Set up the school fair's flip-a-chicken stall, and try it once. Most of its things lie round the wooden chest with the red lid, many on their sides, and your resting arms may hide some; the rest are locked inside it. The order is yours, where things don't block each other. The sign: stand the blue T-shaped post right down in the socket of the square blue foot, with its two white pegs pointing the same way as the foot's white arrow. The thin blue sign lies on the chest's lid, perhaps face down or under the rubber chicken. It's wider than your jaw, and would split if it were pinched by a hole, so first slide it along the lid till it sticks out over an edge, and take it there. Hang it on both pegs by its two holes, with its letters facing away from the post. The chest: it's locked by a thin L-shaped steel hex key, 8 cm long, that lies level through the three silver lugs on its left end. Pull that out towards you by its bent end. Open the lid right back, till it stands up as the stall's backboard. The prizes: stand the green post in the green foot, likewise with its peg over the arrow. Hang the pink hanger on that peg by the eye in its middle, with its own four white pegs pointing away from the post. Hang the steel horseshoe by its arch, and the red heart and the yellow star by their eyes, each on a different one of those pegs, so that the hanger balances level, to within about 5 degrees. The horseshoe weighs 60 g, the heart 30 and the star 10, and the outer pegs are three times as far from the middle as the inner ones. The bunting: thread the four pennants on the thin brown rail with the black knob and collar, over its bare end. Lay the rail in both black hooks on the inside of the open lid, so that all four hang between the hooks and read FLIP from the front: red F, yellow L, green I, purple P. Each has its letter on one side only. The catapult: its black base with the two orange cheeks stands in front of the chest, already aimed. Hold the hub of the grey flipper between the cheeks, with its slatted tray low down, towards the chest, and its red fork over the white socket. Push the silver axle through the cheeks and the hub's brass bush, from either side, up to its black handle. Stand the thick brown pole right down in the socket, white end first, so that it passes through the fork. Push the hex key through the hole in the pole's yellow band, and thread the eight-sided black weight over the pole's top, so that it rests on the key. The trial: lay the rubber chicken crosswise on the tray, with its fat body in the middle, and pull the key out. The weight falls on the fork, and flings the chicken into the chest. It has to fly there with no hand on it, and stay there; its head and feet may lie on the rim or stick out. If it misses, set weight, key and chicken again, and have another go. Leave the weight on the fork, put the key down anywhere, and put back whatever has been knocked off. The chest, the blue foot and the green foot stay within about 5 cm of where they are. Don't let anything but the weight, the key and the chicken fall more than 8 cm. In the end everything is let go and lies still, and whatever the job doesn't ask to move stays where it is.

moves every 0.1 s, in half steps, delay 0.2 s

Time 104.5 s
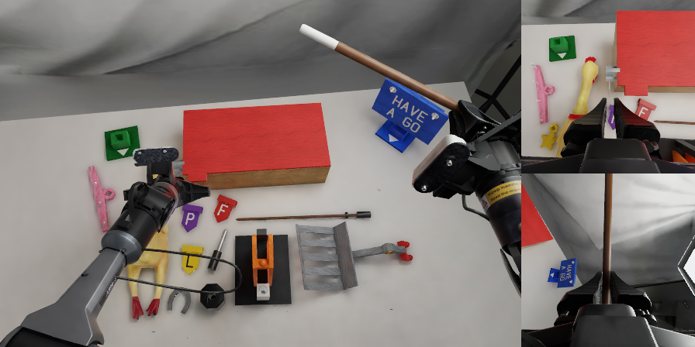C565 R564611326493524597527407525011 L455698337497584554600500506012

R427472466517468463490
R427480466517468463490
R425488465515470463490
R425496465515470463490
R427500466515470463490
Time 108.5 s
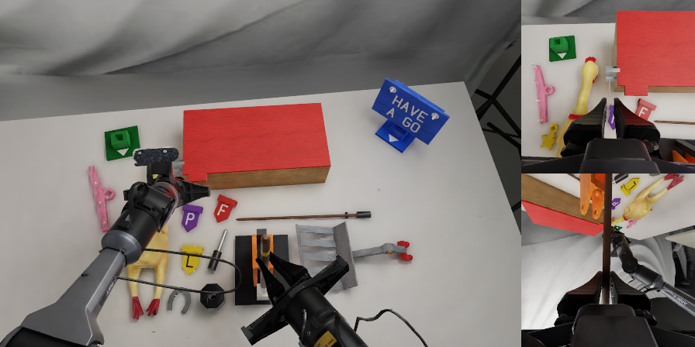C565 R502646285447539575418498443011 L455698337497584554600500506012

R500510500502506498490
R502516500502508498490
R504516502502510500490
R506510505502508500490
R506504505502506500490
R506500505
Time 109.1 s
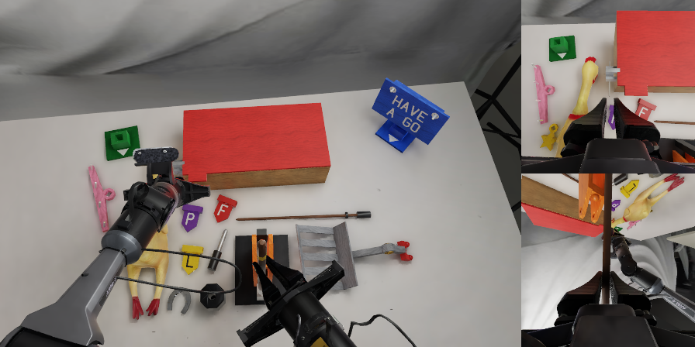C565 R501649284448539576417498445011 L455698337497584554600500506012

R506498505
R508498505
R508498503
R508498503
R508498503
R508498505
R508498505
R506498503
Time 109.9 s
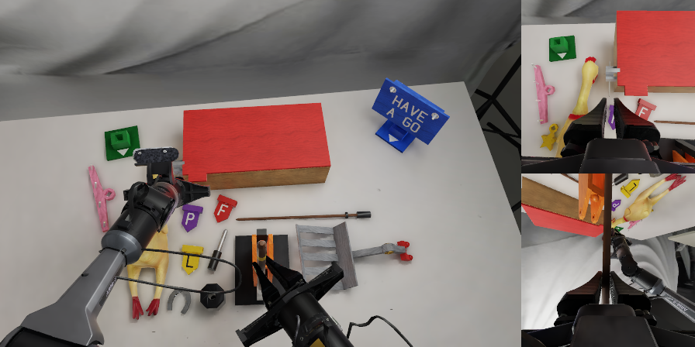C565 R501649284449539577416499445012 L455698337497584554600500506012

R504498502
R504498502
R504498502
R504498502
R504498502
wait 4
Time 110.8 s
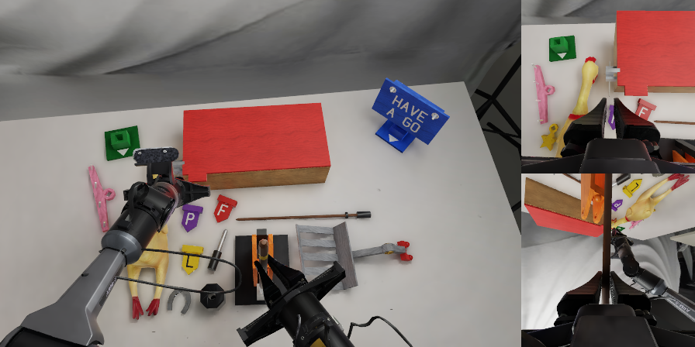C565 R502649285450538578416499446012 L455698337497584554600500506012

hold
R502504502
R502510504
R502508504
R500506502
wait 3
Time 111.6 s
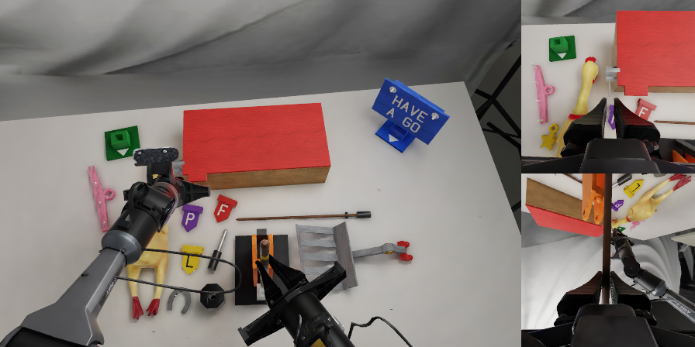C565 R502650285450538578416500446012 L455698337497584554600500506012

hold
hold
hold
hold
hold
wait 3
